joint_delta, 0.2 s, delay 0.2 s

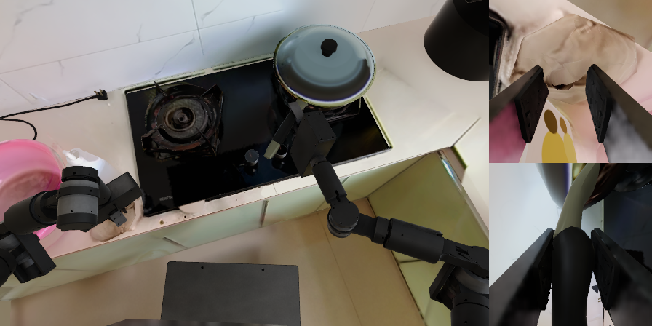R joints 141 -62 3 96 -33 -51 16, 572 -179 180, 94 31 -15, -19 9 -98, 24. L joints -123 -80 154 -118 -38 131 58, 313 294 57, -2 20 -98, -66 73 16, 28. Camera 159 -76 832, 37 3 -93, 3 -100 -2

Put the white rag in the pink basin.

R500500500500500500500476 L478484481488467537482472
